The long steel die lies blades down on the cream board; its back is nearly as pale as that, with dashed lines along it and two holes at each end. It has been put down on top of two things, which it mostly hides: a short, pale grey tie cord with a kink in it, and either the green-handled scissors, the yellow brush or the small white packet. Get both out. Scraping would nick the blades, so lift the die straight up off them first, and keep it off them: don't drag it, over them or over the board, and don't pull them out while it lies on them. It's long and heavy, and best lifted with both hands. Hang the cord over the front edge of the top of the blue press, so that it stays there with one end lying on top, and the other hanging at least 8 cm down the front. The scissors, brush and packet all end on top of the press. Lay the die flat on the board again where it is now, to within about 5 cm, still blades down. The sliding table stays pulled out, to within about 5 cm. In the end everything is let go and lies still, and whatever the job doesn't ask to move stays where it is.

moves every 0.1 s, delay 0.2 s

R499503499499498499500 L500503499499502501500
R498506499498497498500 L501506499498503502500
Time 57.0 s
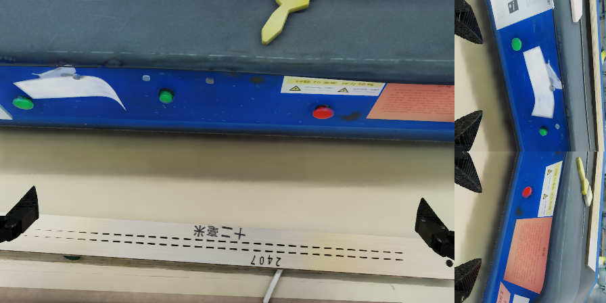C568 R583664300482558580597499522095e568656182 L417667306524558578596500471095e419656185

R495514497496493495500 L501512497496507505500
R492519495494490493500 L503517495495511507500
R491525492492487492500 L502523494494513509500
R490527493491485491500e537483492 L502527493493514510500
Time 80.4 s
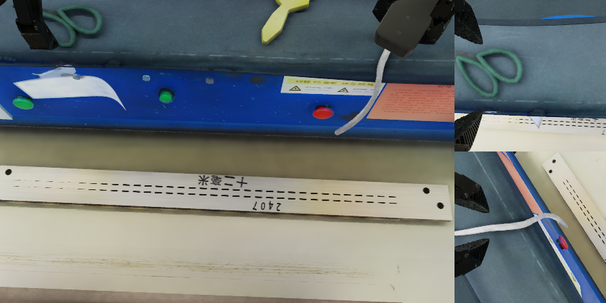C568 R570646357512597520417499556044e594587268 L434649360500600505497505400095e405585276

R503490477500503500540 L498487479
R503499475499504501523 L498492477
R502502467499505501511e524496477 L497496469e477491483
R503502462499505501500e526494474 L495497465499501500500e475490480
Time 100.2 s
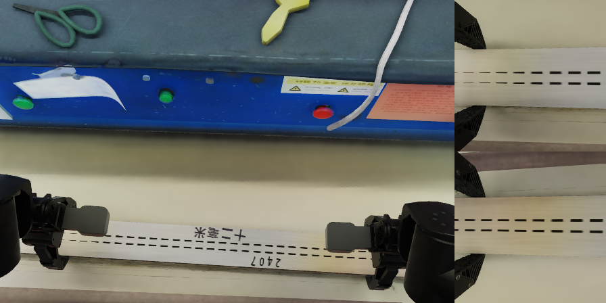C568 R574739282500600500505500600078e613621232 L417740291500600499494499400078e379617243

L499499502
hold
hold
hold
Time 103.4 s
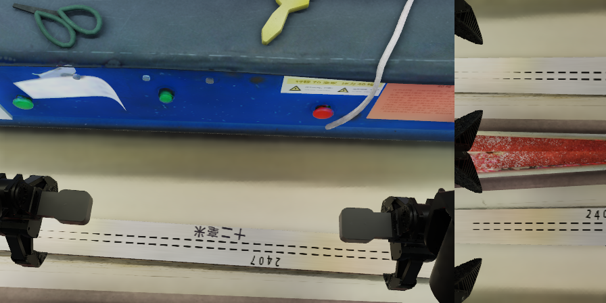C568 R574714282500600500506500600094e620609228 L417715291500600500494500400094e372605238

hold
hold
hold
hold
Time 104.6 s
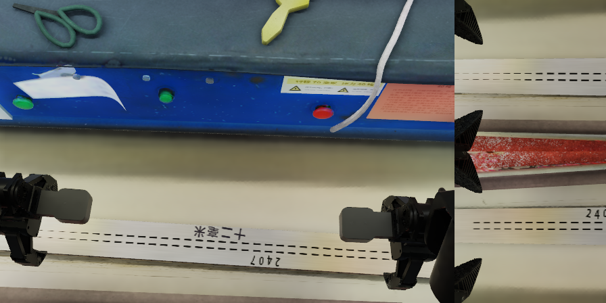C568 R574714282500600501506500600094e620609228 L417714291500600500494500400094e372605238

hold
hold
hold
hold
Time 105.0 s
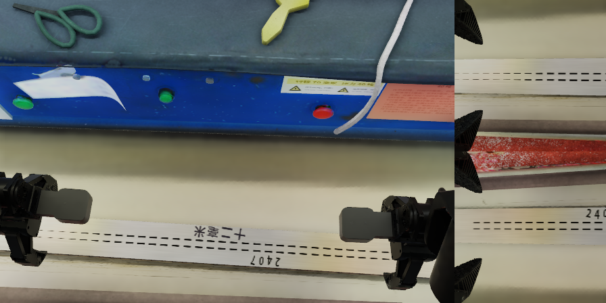C568 R574714282500600500506500600094e620609228 L417714291500600500494500400094e372605238

hold
hold
hold
hold
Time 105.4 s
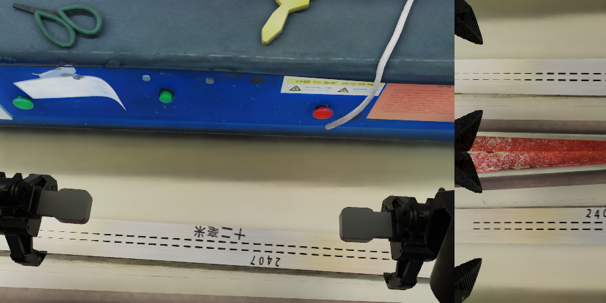C568 R574714282500600500506500600094e620609228 L417714291500600500494500400094e372605238

hold
hold
hold
hold
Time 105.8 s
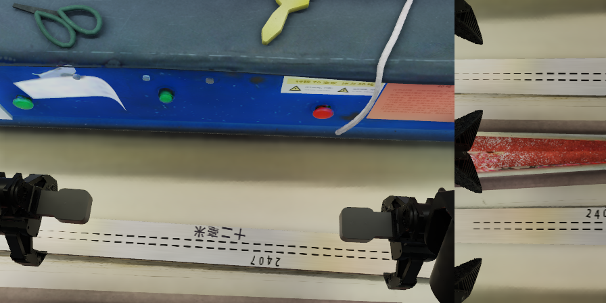C568 R574714282500600500506500600094e620609228 L417714291500600500494500400094e372605238

hold
hold
hold
hold
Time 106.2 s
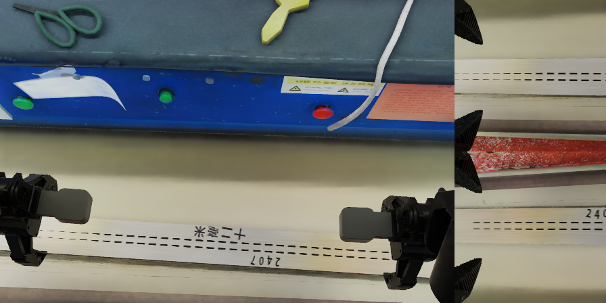C568 R574714282500600500506500600094e620609228 L417714291500600500494500400094e372605238

hold
hold
hold
hold
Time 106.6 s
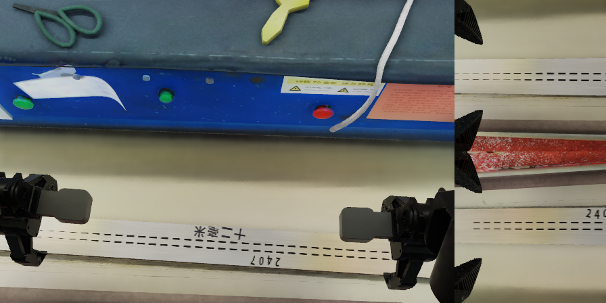C568 R574714282500600500506500600094e620609228 L417714291500600500494500400094e372605238

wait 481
R499499506502500500500
R498499512505500500500
R496498524511499499500
R493498532515499499500
R490498533516499500500
R490498533517499500500
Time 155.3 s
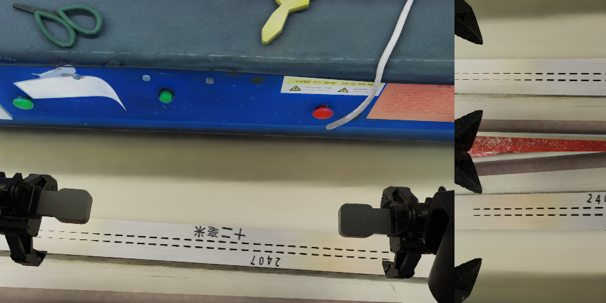C568 R574713292501599516505484599094e619610229 L417714291500600500494500400094e372605238

R493499519510500500500
R493500518510500500500
R492498531515499499500
R493501520510499500500
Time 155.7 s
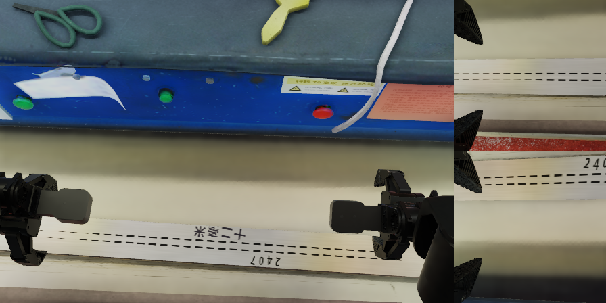C568 R572712302502594533505467594094e618613229 L417714291500600500494500400094e372605238

R494501520510500500500
R494499530515500499500
R494501520510500500500e493515498
R494502519509500500500e492516497
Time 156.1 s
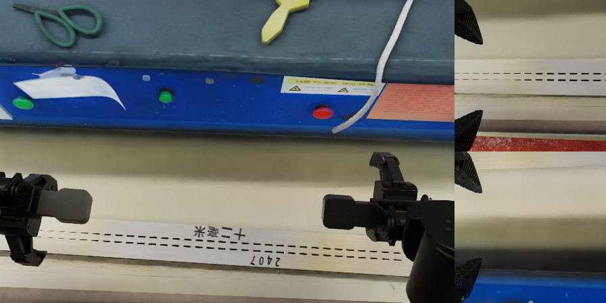C568 R569710316502584555503445584094e616617229 L417714291500600500494500400094e372605238

R493500529514500500500
R493502519510499500500
R493503517508499500500
R493500523511500500500
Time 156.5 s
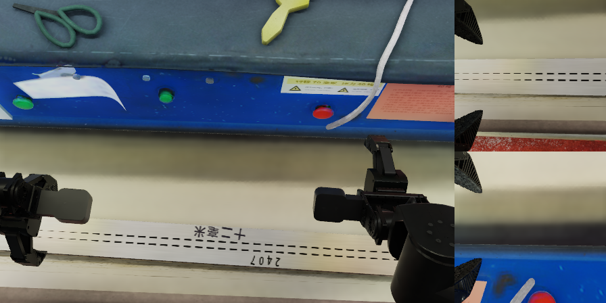C568 R567709326502574567503433574094e613623229 L417714291500600500494500400094e372605238

R493501517508500500500
R490503509504500500500
R488501508504500500500
R490502504
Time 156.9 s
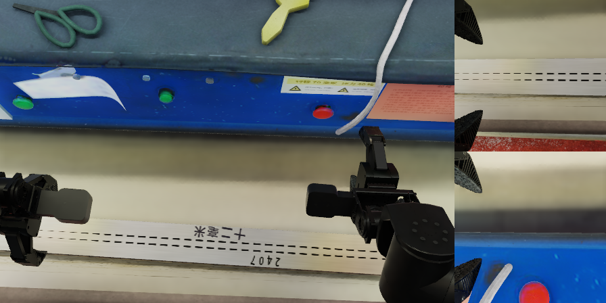C568 R565709333503565576502424565094e610627230 L417714291500600500494500400094e372605238

R491503500
R491502500
R491501500
R493500501
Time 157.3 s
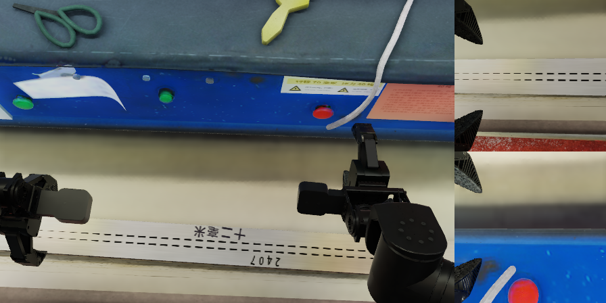C568 R561709334503564577502423564094e607629231 L417714291500600500494500400094e372605238

R495500501
R494501501
R496501501
R496500500
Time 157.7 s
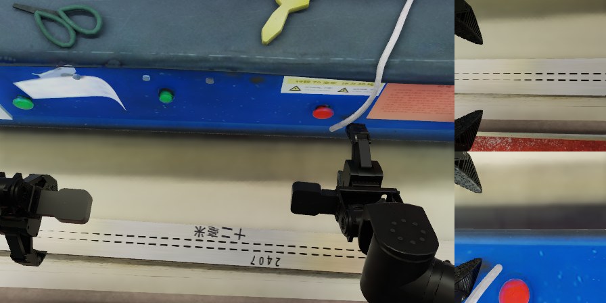C568 R559709335503564577502423564094e606630232 L417714291500600500494500400094e372605238

R496500500
R495500500
R495500500
R496500500
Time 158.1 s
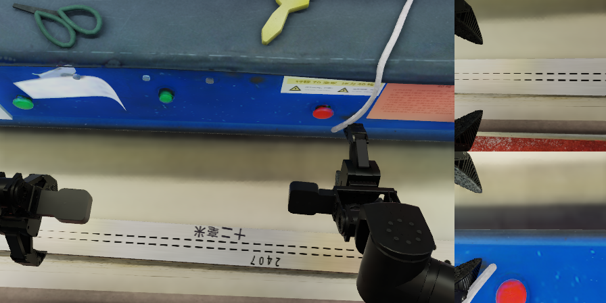C568 R558709335503564577502423564094e605631233 L417714291500600500494500400094e372605238

R495500501
R496500501
R497500500
hold
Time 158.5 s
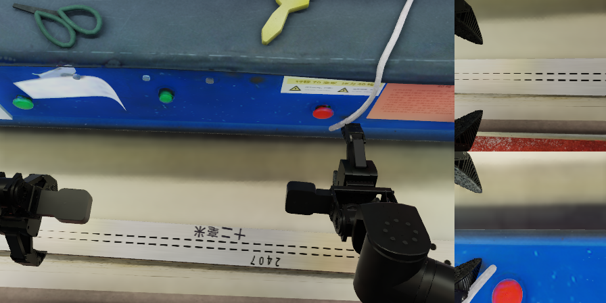C568 R557709335503564577502423564094e605631233 L417714291500600500494500400094e372605238

hold
hold
hold
hold
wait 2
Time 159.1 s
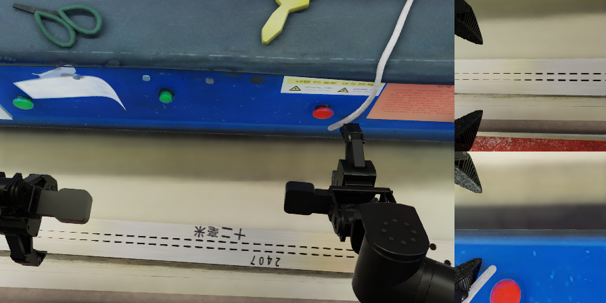C568 R557709335503564577502423564094e605631233 L417714291500600500494500400094e372605238

hold
hold
R501500500
R502500499
R502500499
R502500499
hold
hold
R501500499
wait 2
R501500500
